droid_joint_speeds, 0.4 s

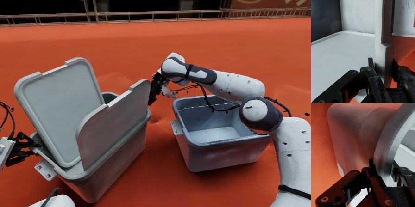R joints -1 56 55 -61 -3 107 -16, 593 112 283, -32 58 -75, -64 45 62, 28. L joints 29 -44 23 -164 -35 124 9, 317 542 285, 56 -40 -72, -59 41 -69, 28. Camera -175 43 885, 80 -1 -59, -1 -100 0

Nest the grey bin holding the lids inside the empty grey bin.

[-0.05, -0.21, 0.02, 0.07, 0.11, -0.16, 0.15, 1.00, -0.06, -0.03, -0.10, 0.35, 0.06, -0.32, -0.27, 1.00]
